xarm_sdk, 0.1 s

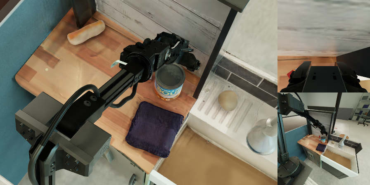R 420 -23 112, 49 -13 -86, -6 -99 11, 48. Camera 88 -124 825, 28 18 -94, 53 -85 0
arm.set_servo_cartesian([419.7, -23.4, 111.7, 172.6, -29.8, 0.2])
arm.set_gripper_position(834)

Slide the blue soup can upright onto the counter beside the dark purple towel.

arm.set_servo_cartesian([417.2, -24.1, 93.9, 172.4, -29.6, -0.2])
arm.set_gripper_position(850)
